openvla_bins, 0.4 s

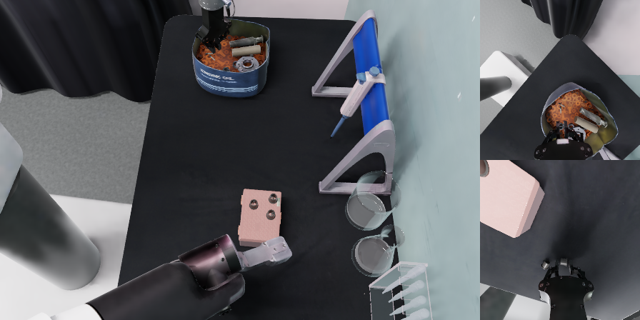R -46 274 839, 0 47 88, 43 80 -43, 27. L -62 -281 1019, -1 47 88, 76 -57 31, 10. Camera 888, 0 -48 -88

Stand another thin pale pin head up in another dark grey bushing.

128 128 128 128 127 129 103 128 128 128 128 128 128 32
